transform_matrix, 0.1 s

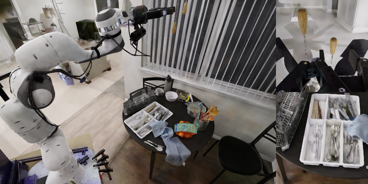R 618 35 1141, 70 -69 18, 71 71 0, 49. Camera 212 -518 1229, 33 72 -61, 91 -41 0
matrix: 0.125 0.705 0.698 0.618 -0.123 0.709 -0.695 0.035 -0.985 0.001 0.175 1.141; gripper: 0.049

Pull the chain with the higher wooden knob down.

matrix: 0.125 0.706 0.697 0.624 -0.122 0.708 -0.695 0.028 -0.985 0.002 0.175 1.142; gripper: 0.041
